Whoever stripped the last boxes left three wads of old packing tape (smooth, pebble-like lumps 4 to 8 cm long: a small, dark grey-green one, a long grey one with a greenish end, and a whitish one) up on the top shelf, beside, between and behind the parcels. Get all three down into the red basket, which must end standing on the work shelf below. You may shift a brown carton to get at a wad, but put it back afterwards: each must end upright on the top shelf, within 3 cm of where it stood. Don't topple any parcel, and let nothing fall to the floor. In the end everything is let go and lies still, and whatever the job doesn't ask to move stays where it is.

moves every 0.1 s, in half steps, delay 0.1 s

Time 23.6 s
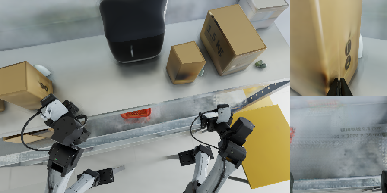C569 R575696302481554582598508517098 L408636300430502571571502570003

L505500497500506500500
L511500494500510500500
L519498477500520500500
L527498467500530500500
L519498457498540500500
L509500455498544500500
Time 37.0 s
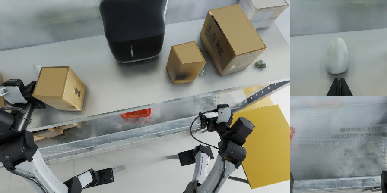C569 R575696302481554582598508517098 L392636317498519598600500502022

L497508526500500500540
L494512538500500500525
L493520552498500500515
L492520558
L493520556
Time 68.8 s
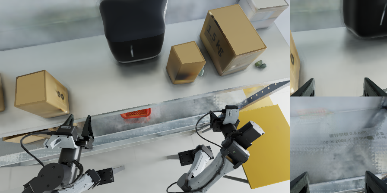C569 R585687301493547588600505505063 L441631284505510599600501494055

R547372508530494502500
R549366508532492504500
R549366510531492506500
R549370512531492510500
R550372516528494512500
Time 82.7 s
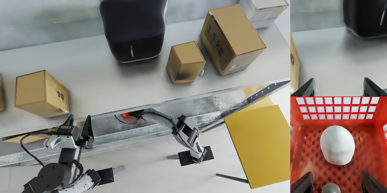C569 R478741344490563577599505509054 L441631284505510599600501494055

hold
R501492494
R502482492502502500500
R503466484504502501500
R505450475506502501500
R508430459509500504500
R513412448513500505500
R527402436517500506500
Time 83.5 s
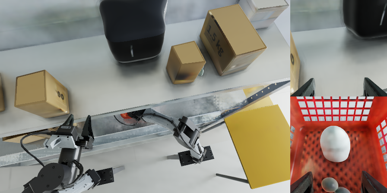C569 R479736340490560580599504509054 L441631284505510599600501494055

R537402430520502504500
R554404417522502502500
R564404409524502503500
R578404400526500503500
R586402397528500504500
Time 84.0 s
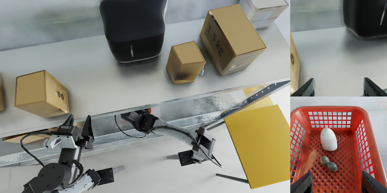C569 R488719323487548587599505513054 L441631284505510599600501494055

R594404399528500504500
R600406402528500502500
R606408410527500499500
R611410415527500497500
R616404430523500497500
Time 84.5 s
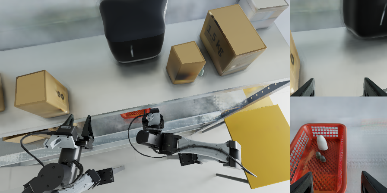C569 R505699303480531593598508519054 L441631284505510599600501494055

R620398441522498494500
R621388459516498491500
R616374471514498493500
R615368485512498492500
R616374491510496490500
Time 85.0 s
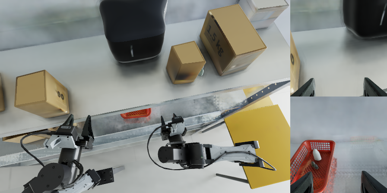C569 R524675293475520595597510524054 L441631284505510599600501494055

R614376501507496487500
R611376506507498485500
R599388516506500483500
R589402522502502480500
R569426531501504478500
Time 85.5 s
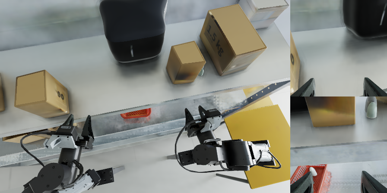C569 R546648296476515596597514522054 L441631284505510599600501494055

R545442530496498479500
R518462530496492481500
R500466531497486487500
R487472532500480492500
R483470533501476496500
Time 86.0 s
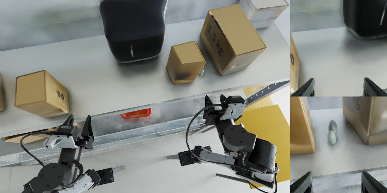C569 R559640303490519598599506509054 L441631284505510599600501494055

R479470532504472499500
R477470534506470501500
R471472533507466504500
R469474532509466504500
R461478529511464504500
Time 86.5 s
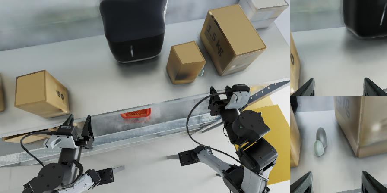C569 R564638311490519598599505509054 L441631284505510599600501494055

R459482528512466502500
R460484524510468502500
R464480517512472502500
R469478510510478502500
R473482505510482502500
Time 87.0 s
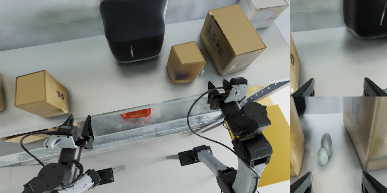C569 R561638316480518596598505519054 L441631284505510599600501494055

R480480500508486502500
R484480497508490502500
R487480495508490502500
R489480496508492502500
R491482496507492504500
